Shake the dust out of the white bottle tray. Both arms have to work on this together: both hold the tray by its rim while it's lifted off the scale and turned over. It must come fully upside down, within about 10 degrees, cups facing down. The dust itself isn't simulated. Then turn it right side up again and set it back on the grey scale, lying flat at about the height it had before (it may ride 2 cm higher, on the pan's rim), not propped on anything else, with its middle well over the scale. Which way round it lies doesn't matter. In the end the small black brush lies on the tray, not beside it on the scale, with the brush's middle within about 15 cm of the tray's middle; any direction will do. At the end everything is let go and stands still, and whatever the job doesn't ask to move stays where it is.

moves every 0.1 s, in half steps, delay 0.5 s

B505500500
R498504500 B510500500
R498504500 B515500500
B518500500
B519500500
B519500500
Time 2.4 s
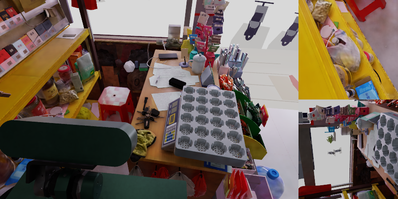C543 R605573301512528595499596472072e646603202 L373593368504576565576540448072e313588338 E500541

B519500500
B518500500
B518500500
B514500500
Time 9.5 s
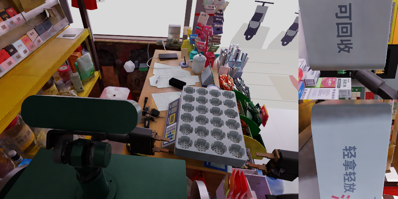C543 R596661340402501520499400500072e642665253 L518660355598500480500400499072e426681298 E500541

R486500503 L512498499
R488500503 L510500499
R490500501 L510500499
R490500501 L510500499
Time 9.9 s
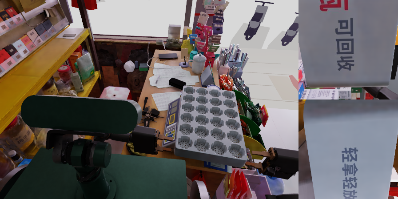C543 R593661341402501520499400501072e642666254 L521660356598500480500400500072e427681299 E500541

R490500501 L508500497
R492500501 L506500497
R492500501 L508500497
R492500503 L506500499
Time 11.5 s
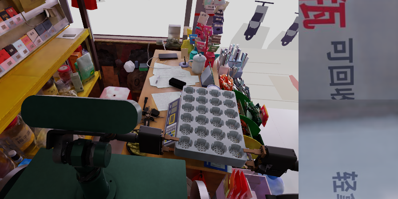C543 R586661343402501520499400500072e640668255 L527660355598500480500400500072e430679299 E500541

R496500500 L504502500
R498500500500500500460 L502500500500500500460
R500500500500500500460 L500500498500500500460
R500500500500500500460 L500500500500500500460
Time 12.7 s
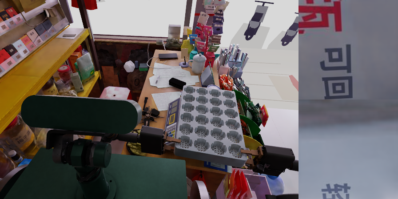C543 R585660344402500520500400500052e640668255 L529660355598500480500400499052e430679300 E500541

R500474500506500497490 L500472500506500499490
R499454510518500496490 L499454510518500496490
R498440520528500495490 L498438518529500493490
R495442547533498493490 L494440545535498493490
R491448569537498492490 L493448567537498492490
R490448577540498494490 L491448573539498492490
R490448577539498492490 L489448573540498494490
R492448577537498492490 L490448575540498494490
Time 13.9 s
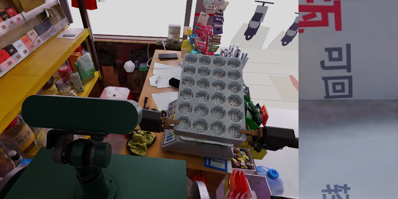C543 R583641361402500519493407463052e639668278 L527640371598500481493408462052e428673320 E500541

R490446579538498494490 L490446575540498494490
R490454563540498494490 L490454561540498494490
R493464549538498494490 L493464547538498494490
R497482526544500494490 L496482524546498493490
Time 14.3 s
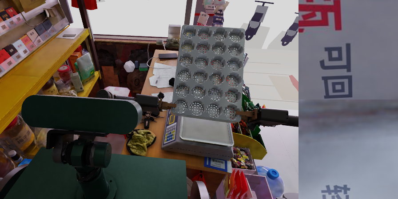C543 R581630378401500517489422438052e636665299 L525630387599500483489422438052e425665337 E500541

R499494506554500493490 L499494506554500493490
R500498500565500491490 L500498500565500489490
R500498500575500489490 L500498500577500488490
R500498500579500488490 L500500500581500488490
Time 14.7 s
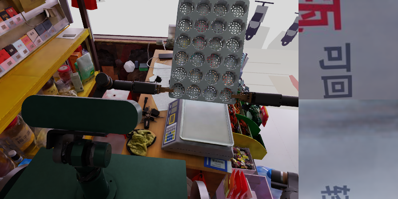C543 R580621392401501515487444419052e631659315 L523621400599501484487444418052e422657348 E500541

R500498500583500488490 L500498500585500486490
R498498500585500488490 L500498500585500488490
R498498500583500488490 L500500500585500488490
R500500500583500488490 L500500500585500488490
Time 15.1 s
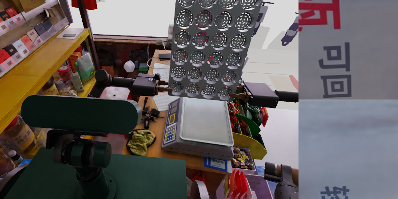C543 R579621394401500515485484402052e628658320 L522620402599501485485485402052e421655350 E500541

R500500500583500488490 L500500500585500488490
R500498500577500488490e494500505 L498498498579500488490
R500498500571500489490e498500502 L500498498573500489490
R500500500559500490490 L500500500561500490490
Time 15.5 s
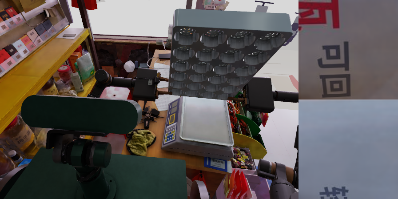C543 R579621394401501516487557419052e623660323 L523620402599501485488558419052e420655351 E500541

R500500500550498493490 L500500500552500493490
R500500500534498495490 L500500500536500494490
R498500498520500498490 L500500500522500496490
R500500498510500499490e507502493 L500498500510500499490
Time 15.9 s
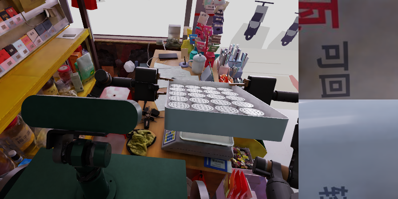C543 R579620394401500516495595470052e620661325 L523620401599501485495595470052e419655351 E500541

Re509498493
hold
hold
hold
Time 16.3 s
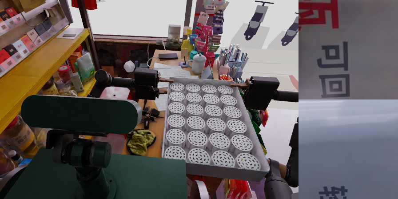C543 R579620394401500516500600499052e619661326 L523620401599500485500600499052e419655351 E500541

R500500500482500502490 L500500500484500502490
R500500500468500505490 L500500500468500505490
R500500500454500506490 L500500500456500506490
R500502500442500508490 L500500500442500508490
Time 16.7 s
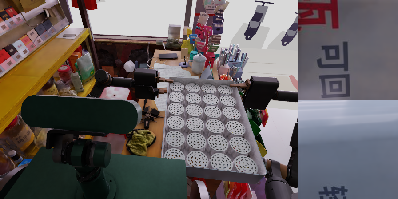C543 R579620394401500515500600500052e620661325 L522620401599501485499600500052e419655351 E500541

R500502500444500507490 L500500500444500507490
R500500500448500507490 L500500500448500507490
R501506490458502506490e524502476 L501506490460502506490
R502514480468502505490e523510466 L502512482468502505490
R505512485480500502490 L503510488482500504490
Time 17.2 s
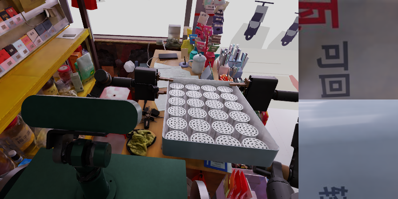C543 R579620394401500515496595471052e622661324 L522620401599500485495596471052e419655351 E500541

R503510488482500502490 L503510486484500504490
R502514480472500505490 L504512480474500503490
R503510486482500504490 L503510486484500502490
R503510486482502504490 L503510488482500504490
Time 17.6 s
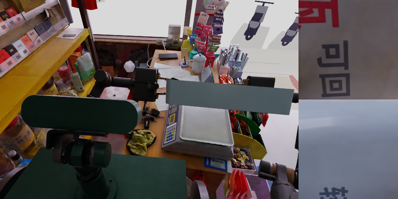C543 R579621392401500516490576436052e625661320 L522621399599500484490576436052e420656350 E500541

R502512480472502505490 L502512482472502505490
R503510486482500502490 L501508486484502502490
R503510486482500502490 L503510486484500502490
R502514480472500505490 L504512482474500505490
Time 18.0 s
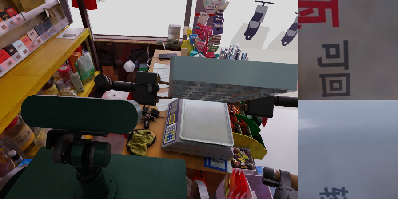C543 R580624388401500516488566426052e627663316 L523624396599500485488566426052e421659347 E500541

R503510486482500504490 L503508486482500502490
R503510486482500502490 L503510486482500502490
R502512480472500505490 L502514482474500505490
R501508486482500504490 L501508486484502504490
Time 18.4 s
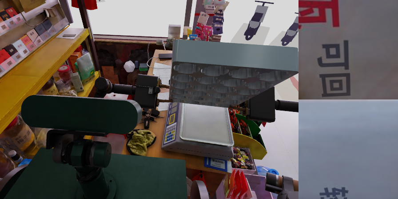C543 R580626386401500516486554417052e629665312 L523625394599501484486554417052e421661345 E500541

R503510486482502502490e516500474 L503508486482502504490
R504514480472502505490 L504514482472500505490
R503512486482500502490 L503510486484500502490
R503510486482500502490 L503508486484500502490
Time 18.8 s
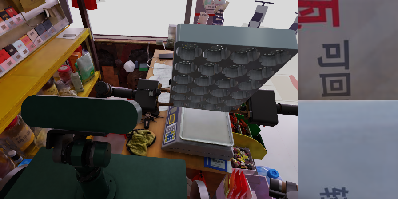C543 R580628381401500516485535407052e631666307 L524628390599500484485535408052e422664341 E500541

R502512480472500505490 L502512482474500505490
R501510486482500504490 L501508486484500502490
R503510486482502504490 L503510486484500502490
R504512480472502505490 L504514482474502505490
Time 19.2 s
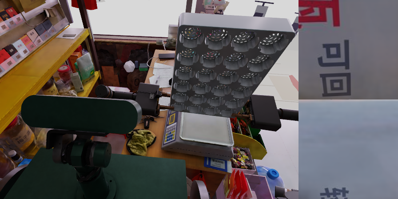C543 R580631378401500517484520403052e633667301 L524630387599500483484520403052e423666337 E500541

R503510486484500502490 L503508486484502504490
R503510486484500502490 L503508486484500504490
R502512480472500505490 L502512480474500505490
R501510486482500504490 L503510486482500502490
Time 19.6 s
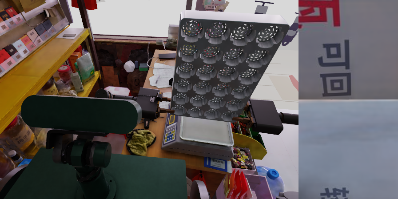C543 R581633375401500517484504401052e635668297 L524632384599500483483505402052e424668334 E500541

R503510486484502504490 L503510486484500502490
R502514480474502504490 L502512480474502504490
R503510486482500502490 L503508486484502504490
R503508488482500502490 L503510488484500504490
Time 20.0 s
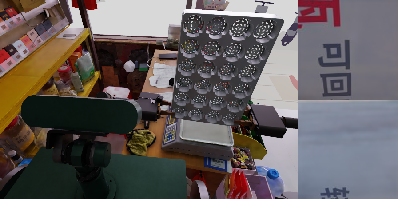C543 R581635371401500517483483403052e637668291 L525634380599500483483483403052e425670330 E500541

R502514480474500505490 L504512480474500505490
R503510486484500504490 L503508486484500502490
R503510486484502504490 L503508486484500502490
R502512480474502505490 L502512482476500504490
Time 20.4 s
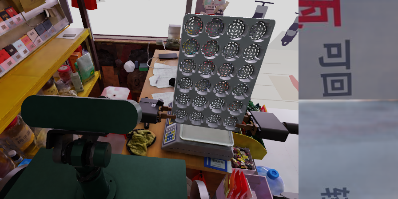C543 R581637367402500517483469406052e639668286 L525637377598500482483470406052e426671327 E500541

R503510486482500502490 L503510486484500504490
R503510486482500504490 L503510486484502504490
R502512480474500505490 L502512480476502504490
R503510488484500502490 L503508486484500502490
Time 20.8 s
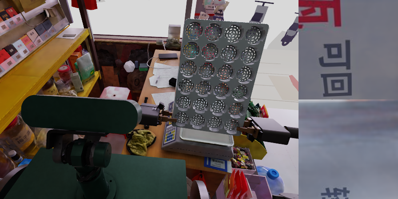C543 R582639364402500518484454412052e641667281 L526639374598500482484454412052e427673323 E500541

R503510488484502504490 L503508486484500502490
R502514480475502506490 L502514480476500504490
R502512484482500502490 L503510486486500503490
R503510486482500502490 L503508486484502504490
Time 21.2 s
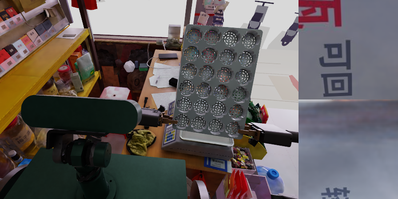C543 R582641361402500518486439422052e642666276 L526641371598500482486439422052e429674319 E500541

R502512480474500504490 L502510482476502504490
R503510486484500504490 L503508488486500501490
R503510486482502504490 L503510486484500502490
R502514480472502505490 L502512480474500504490
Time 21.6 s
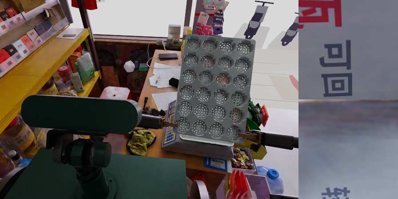C543 R583644357402500518488426433052e644664270 L527643367598500482488426433052e430675314 E500541

R503510486484500504490 L503508486486500503490
R503510486484500504490 L503508486486502503490
R502512480474500504490 L504512480476502504490
R503510486484500502490 L503508486486500501490e493508489
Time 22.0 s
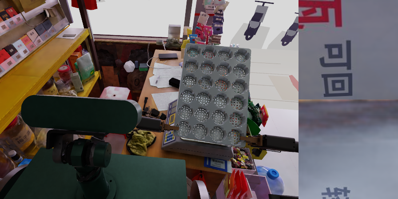C543 R583646354402500519490416446052e646662266 L527646364598500481490416446052e431675311 E500541

R503510488484502502490 L503508488486500501490e491510491
R502512484478502504490 L502514484480500504490
R503510486482500504490e500496484 L501508486484500504490
R501512490484500504490 L501510490486502503490
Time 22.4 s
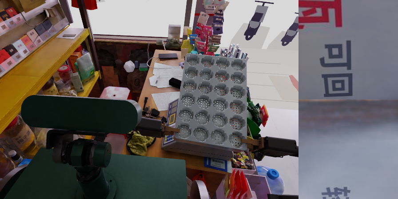C543 R584648350402500519493408462052e647660261 L528648361598501481493408462052e432675307 E500541

R501516492484500504490 L501514492484500504490
R501516492482500504490 L501514492484500504490
R502510496490502501490 L501510494492500501490e490508499
R502510496494502501490 L502510496494500501490e486510501
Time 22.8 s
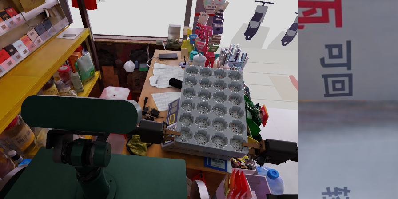C543 R584651346402500519496402479052e649657257 L528650357598500481496402479052e432676303 E500541

R500510496492500503490 L502512496494500501490
R500510498494500501490 L500512498494500501490
R502510498494500501490 L500510498496502502490
R502506500 L502504498
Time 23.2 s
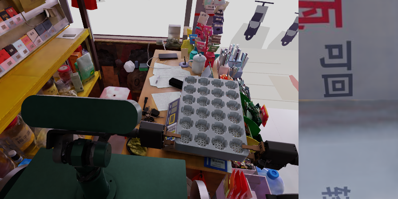C543 R584653345402500519498400490052e649656255 L528653356598500481498400490052e432677301 E500541

R500506500 L500504498502500500490
R500506500 L500508498
R500506500500500500490 L500508498502500500490
R500506498 L500506500
